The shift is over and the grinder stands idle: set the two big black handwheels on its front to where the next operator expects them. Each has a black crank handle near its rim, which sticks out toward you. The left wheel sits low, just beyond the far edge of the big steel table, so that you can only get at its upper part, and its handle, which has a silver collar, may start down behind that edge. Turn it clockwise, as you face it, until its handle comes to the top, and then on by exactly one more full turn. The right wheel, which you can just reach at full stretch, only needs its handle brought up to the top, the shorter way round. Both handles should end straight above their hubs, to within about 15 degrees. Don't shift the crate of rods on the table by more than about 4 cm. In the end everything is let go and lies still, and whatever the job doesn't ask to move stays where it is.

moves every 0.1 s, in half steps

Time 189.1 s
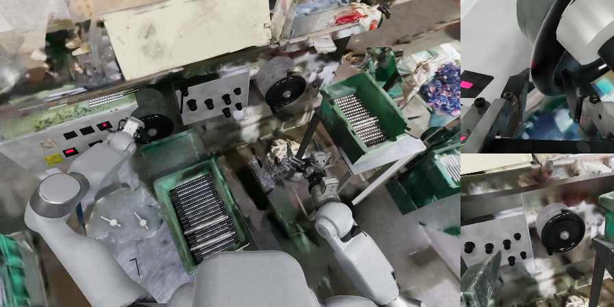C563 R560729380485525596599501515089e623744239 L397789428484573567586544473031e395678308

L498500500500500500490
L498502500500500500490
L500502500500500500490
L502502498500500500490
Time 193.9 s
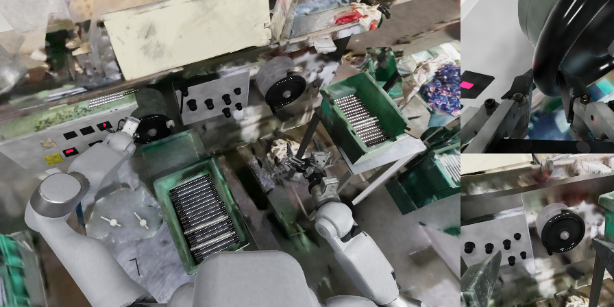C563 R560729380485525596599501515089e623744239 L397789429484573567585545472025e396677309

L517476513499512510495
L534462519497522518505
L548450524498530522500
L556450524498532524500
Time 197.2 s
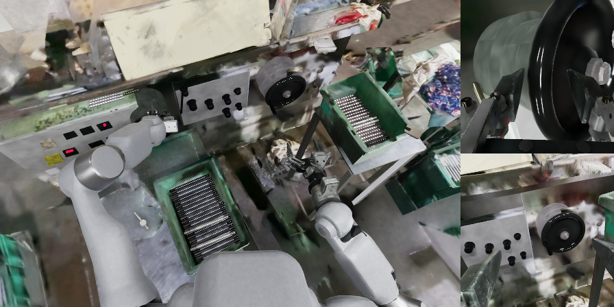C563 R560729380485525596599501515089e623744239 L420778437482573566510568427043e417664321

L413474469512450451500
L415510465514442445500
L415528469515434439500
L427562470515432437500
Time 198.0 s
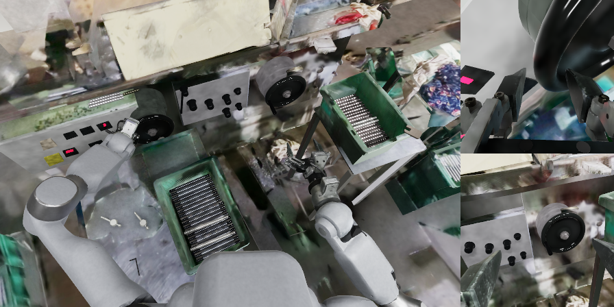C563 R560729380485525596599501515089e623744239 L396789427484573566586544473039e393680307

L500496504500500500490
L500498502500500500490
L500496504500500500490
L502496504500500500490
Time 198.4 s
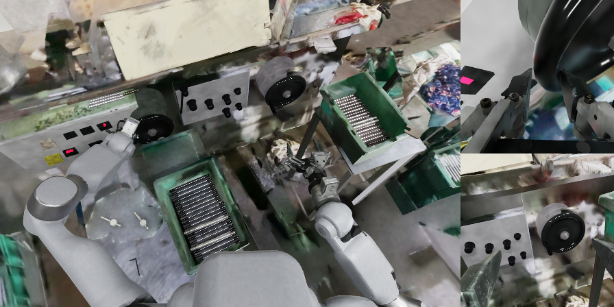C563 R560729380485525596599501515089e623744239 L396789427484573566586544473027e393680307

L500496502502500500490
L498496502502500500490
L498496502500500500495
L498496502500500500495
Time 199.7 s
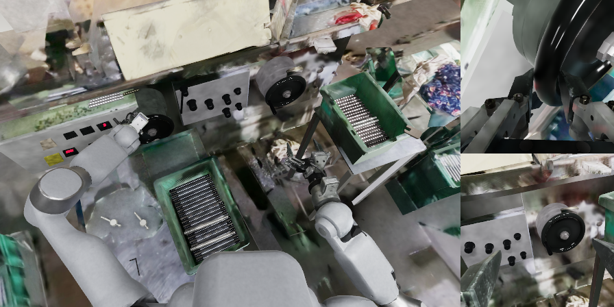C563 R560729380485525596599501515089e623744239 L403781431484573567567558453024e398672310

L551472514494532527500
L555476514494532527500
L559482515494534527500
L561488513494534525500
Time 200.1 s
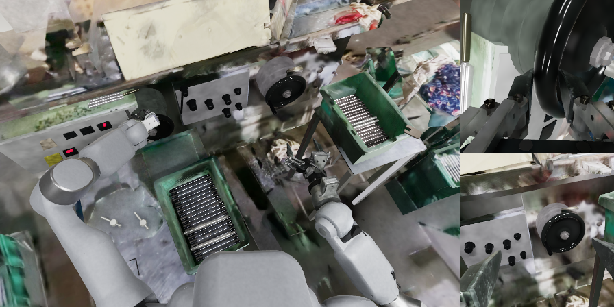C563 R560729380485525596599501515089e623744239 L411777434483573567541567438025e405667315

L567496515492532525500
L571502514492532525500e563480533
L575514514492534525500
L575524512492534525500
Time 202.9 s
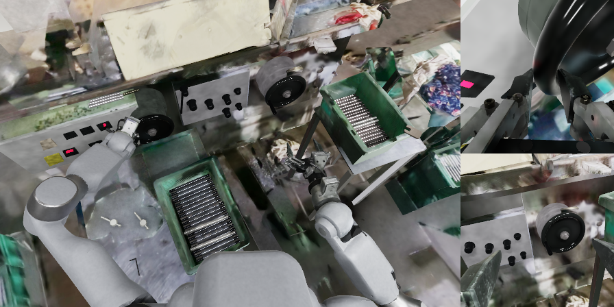C563 R560729380485525596599501515089e623744239 L397788428484573567586543473025e393680307

L496502496500500500495
L496502498498498502495
L496502498498498502495
L496502498500500500505
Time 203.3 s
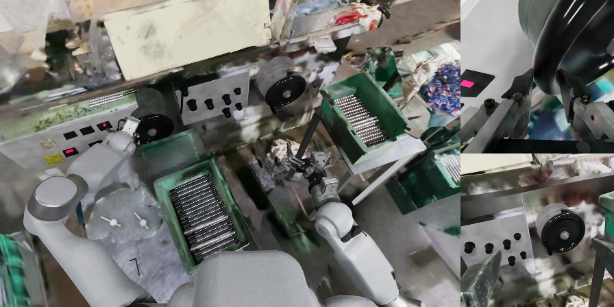C563 R560729380485525596599501515089e623744239 L397788428484573566586544473025e393680307

L496502498
L496502498
L496502498
L496502498
L504488504498506506500
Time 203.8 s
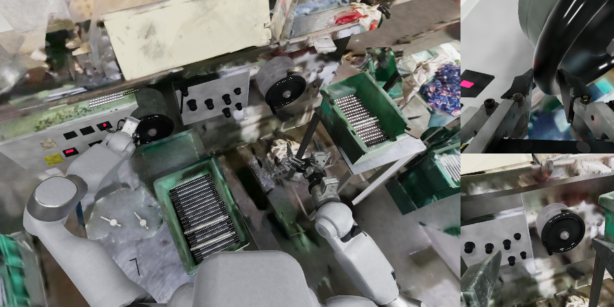C563 R560729380485525596599501515089e623744239 L397788428484573567585544472025e393679307

L513476511499512512500
L532460520497522518500
L548446526498530524500
L558446527498534526500
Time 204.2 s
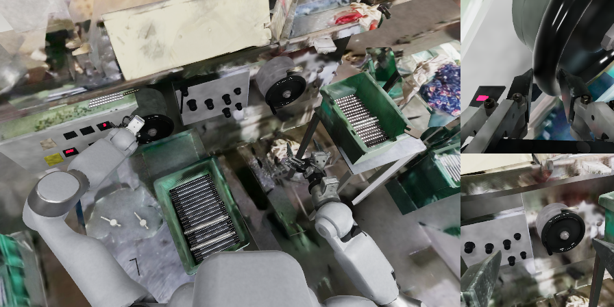C563 R560729380485525596599501515089e623744239 L399784429483573566572555457025e396674309

L564452527498536526500
L570460527496536524500
L574466526496536524500
L576476524496536526500
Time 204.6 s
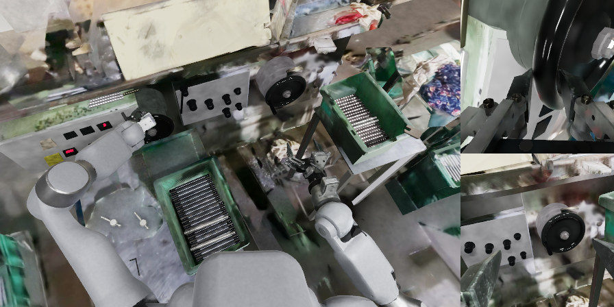C563 R560729380485525596599501515089e623744239 L407778432482573566547565440026e403668313

L578482522494536527500
L574490518494530521500
L565496515495524514500
L541500509496516506519
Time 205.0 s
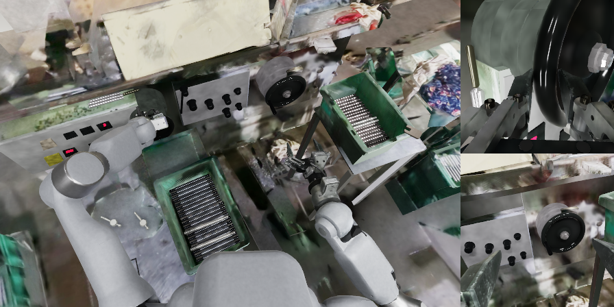C563 R560729380485525596599501515089e623744239 L416776435483573566525568431026e409665317

L522500502498508502519e519488509
L467504489503482486515e481500489
L432506479508464469505
L452508482504476478490
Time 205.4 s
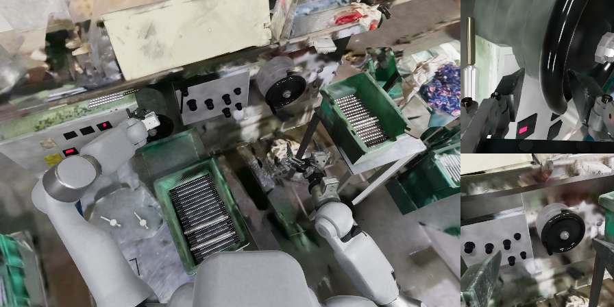C563 R560729380485525596599501515089e623744239 L407777433482573567541567438042e406665315

L501508490499496492495
L526502500500502496490
L518502499500502498490
L516500499500502500490
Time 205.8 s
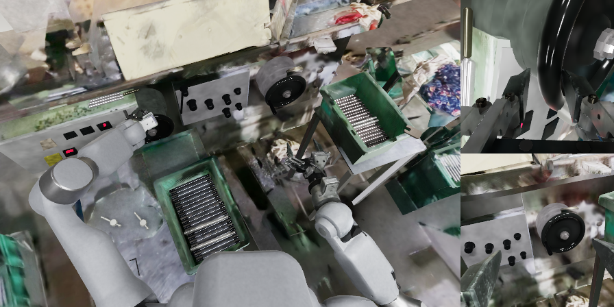C563 R560729380485525596599501515089e623744239 L407777433483573566543566439030e404666314

L514502499498502500490
L510500501500500498490
L504498502500500500490
L504498502500500500490
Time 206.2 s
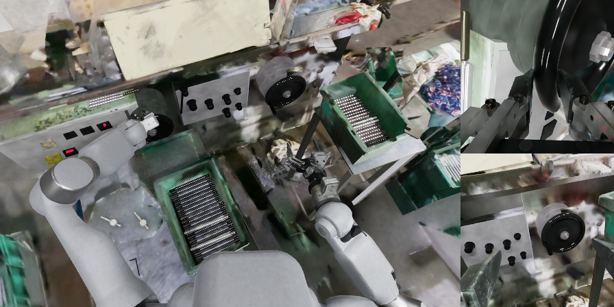C563 R560729380485525596599501515089e623744239 L408777432483573566543566438024e405666314

L504500502500500500495
L517496507500506504495
L531494514499512508495
L554494518497522514505
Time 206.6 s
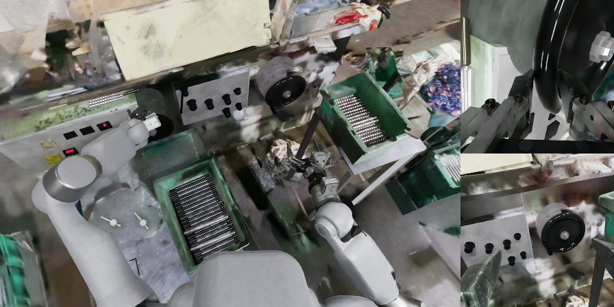C563 R560729380485525596599501515089e623744239 L410777433482573566537567435024e407665316

L574494520495528518500
L578504520493530519500
L574512516494530521500
L567520513494530523500
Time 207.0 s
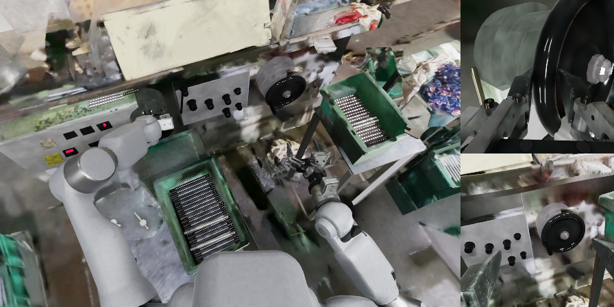C563 R560729380485525596599501515089e623744239 L421777437483573566512568428025e417664321

L565528511492530521500
L559538509492530521505
L555546508492528523500
L542544503493524519500
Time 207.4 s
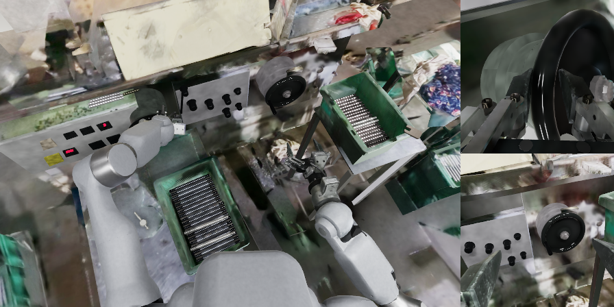C563 R560729380485525596599501515089e623744239 L431783440483573566486565425027e427666326

L530538500493518515505
L514524499495510508517
L504512500498504502517
L492504501500500502513e488508497
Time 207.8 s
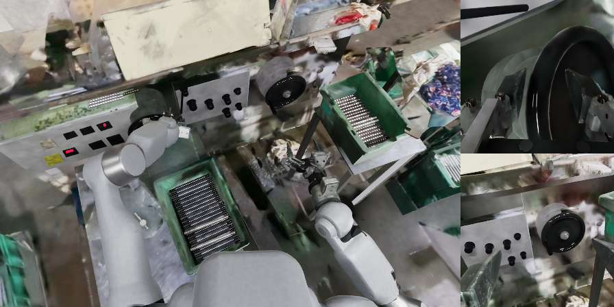C563 R560729380485525596599501515089e623744239 L434786440484573566477562425041e431668327

L490500501e488506497
L496504498
L498502498
L496504498
L496504498
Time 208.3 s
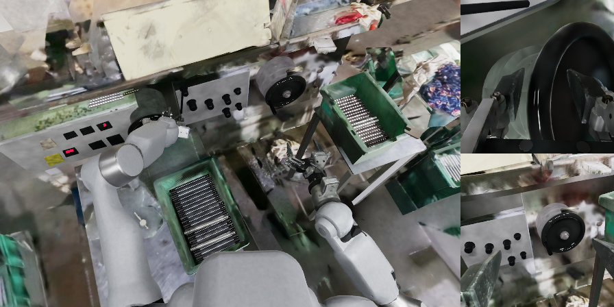C563 R560729380485525596599501515089e623744239 L434786441484573566477563425043e430669327

L496502498
hold
hold
R497518518499498492460 L500484496
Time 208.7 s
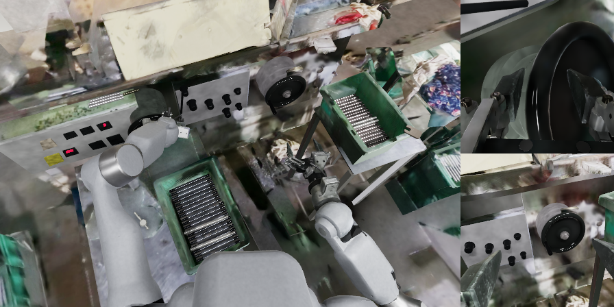C563 R560729380485525596599500515084e623743241 L433786440484573566478562425043e429668327

R497538536499494482460 L502466494
R494558553496492474470e539456559 L513448489502498500500
R495564563496492470489e538450573 L523442482502496498500
R496572573495490466500 L518432474503492490500
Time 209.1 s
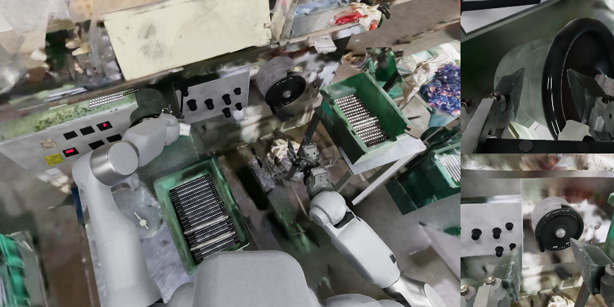C563 R559740391485529594596482521049e628737251 L435776437483573566481563425043e427660324

R494578577495490464500 L504420472505486484500e455442465
R495586583493490462500 L479438464506480479500
R489590587493488460500e489478593 L470462456506476475500
R491592593495490458500e484474600 L455474443504472472500
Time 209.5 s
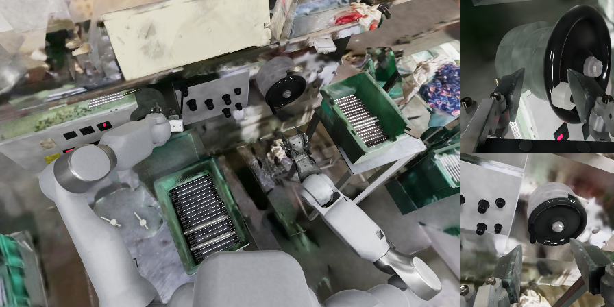C563 R558757408487537592585457529049e625735268 L429765429483573566504568426043e415652316

R491592595495488458500 L451468442508470469500
R487592591495488458500 L447464440510468469500e431472437
R491590591495490458500 L451468438508468469500e441470436
R489588585493490462500 L451468444506472473500
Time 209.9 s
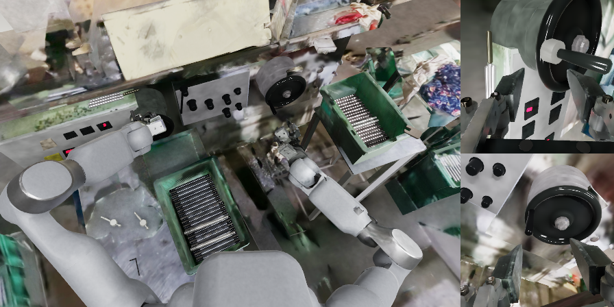C563 R556776426491544590566435538049e617732286 L417758417483573566537567435043e401648304

R493580583495490464500 L454474447506474475500
R496572577495490466500e444480577 L478484472505486486500
R495568569495492468500e441482571 L502492494e514474499
R497554558498494472500 L508494501e531466512
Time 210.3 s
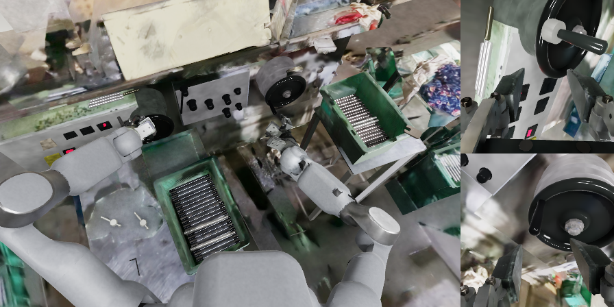C563 R555790441496547588546423544049e606730300 L413756412484573566549564441043e395646297

R496550548496494478500 L498494500
R498528528497496488500 L496500498
R503508512
hold
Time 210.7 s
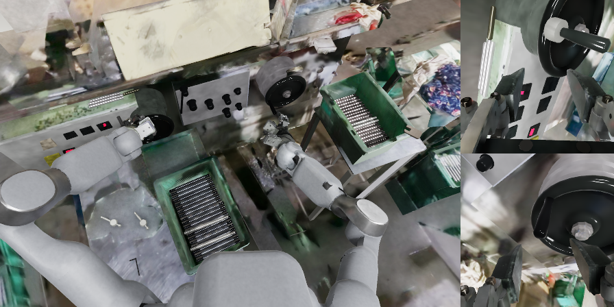C563 R555795446498549587540420546049e600729305 L412756412484573567548565441043e397644298

hold
hold
hold
hold
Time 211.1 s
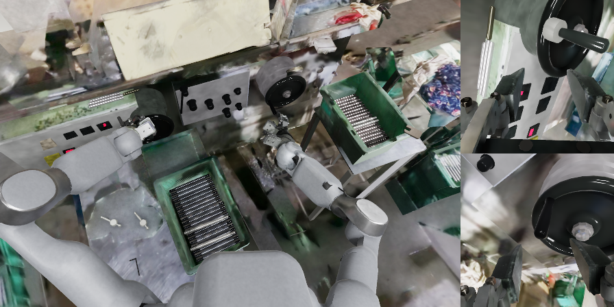C563 R554795446498549587540420546049e599729305 L412756412484573567548565441043e397644298

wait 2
R504516526500500498500
R506532552500500496500
R509538563
R507536564
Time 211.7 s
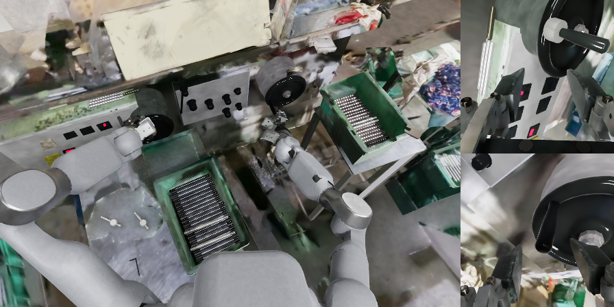C563 R554801455497549587538420546049e588729311 L412756412484573567548565441043e397644298

R510528549500502498491
R511520535500502498491
R510494523502506506478
R503468518503510512483
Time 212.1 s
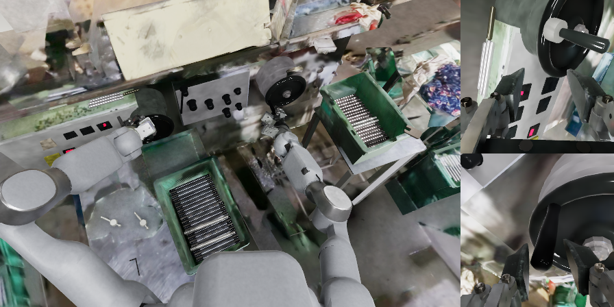C563 R554803462498549587541421545033e577728315 L412756412484573567548565441043e397644298

R503450514506512520489
R509432515508514523500
R520420519510516525500
R530416520512518527500
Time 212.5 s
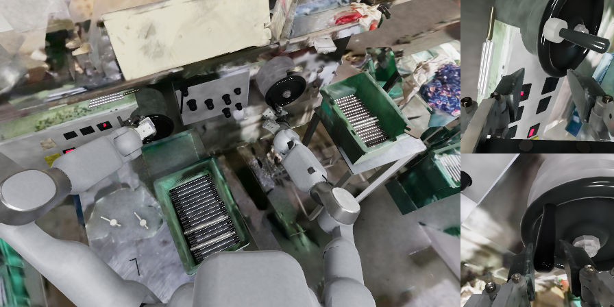C563 R554796462498548588557429540028e582728313 L412756412484573567548565441043e397644298

R546416520512520527500
R560418521512522527500
R576428524512522525500
R588440523510524523500
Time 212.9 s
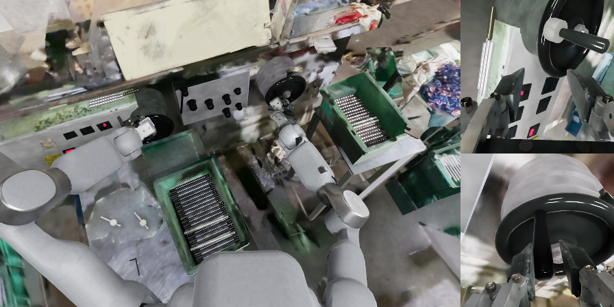C563 R559783465498542591575440529028e586728312 L412756412484573567548565441043e397644298

R596456521508524521500
R600468518506524520500
R597484514503522518500
R591492513501522516500
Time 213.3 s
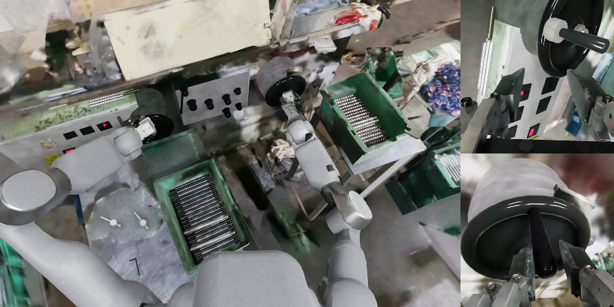C563 R570778468503539592586452518027e587728312 L412756412484573567548565441043e397644298

R579498508501518514500
R565500507501516510500
R544502503500510504500
R530500502
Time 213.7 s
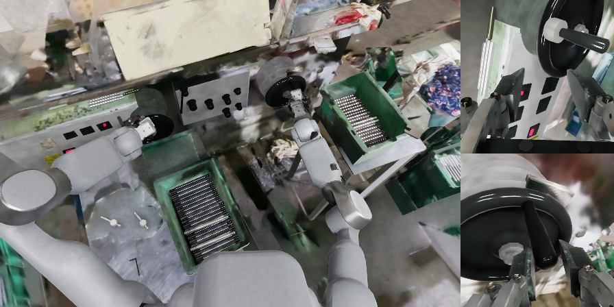C563 R576778469506539592589457512027e587728312 L412756412484573567548565441043e397644298

R508498493500502500522
R489496485500500500522
R484482453500498500516
R488472427500498500505
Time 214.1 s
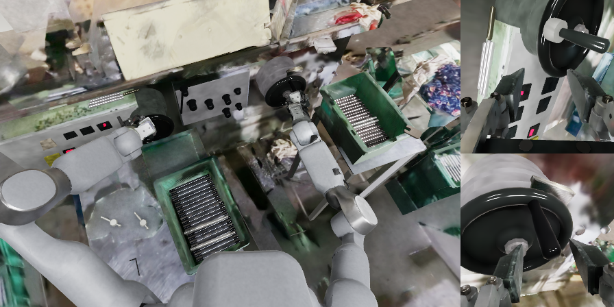C563 R575776463507540592589456512048e593731307 L412756412484573567548565441043e397644298

R497462412
R493460408
R492468430
R496478454
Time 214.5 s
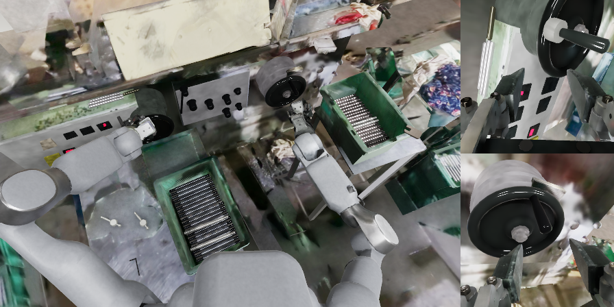C563 R574769448506539592589456513048e606735296 L412756412484573567548565441043e397644298

R502490478e523492488
R504496494e514490499
R506498500
R504498500
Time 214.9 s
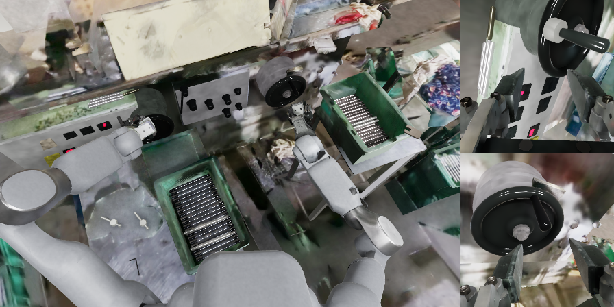C563 R574769446506539592589457513048e608734294 L412756412484573567548565441043e397644298

R504500500
R504498500
R504500500
hold
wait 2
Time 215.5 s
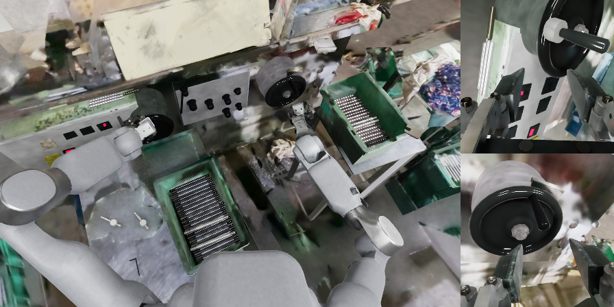C563 R574769446506539592589457513048e608734294 L412756412484573567548565441043e397644298

hold
hold
hold
hold
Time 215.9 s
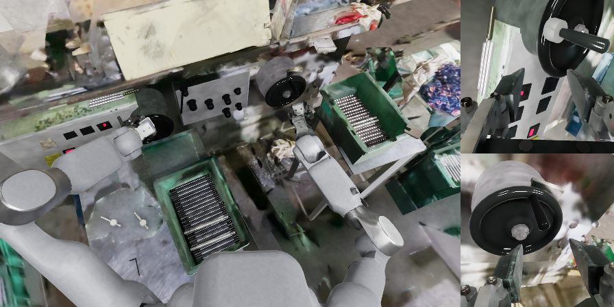C563 R574769446506539592589457513048e608734294 L412756412484573567548565441043e397644298

hold
hold
hold
hold
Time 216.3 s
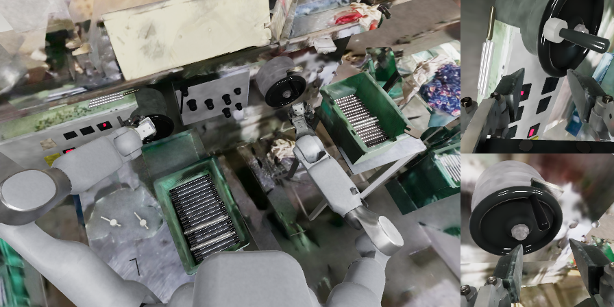C563 R574769446506539592589457513048e608734294 L412756412484573567548565441043e397644298

done
